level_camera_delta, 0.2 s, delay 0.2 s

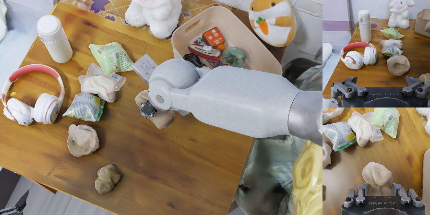R -19 1009 384, -14 96 24, 73 -6 68, 52. L -355 968 173, 24 58 78, 96 0 -29, 102. Camera 1156, 0 94 35, 100 0 0

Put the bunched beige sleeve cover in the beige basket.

R532488547508486497460 L500500500500500500501
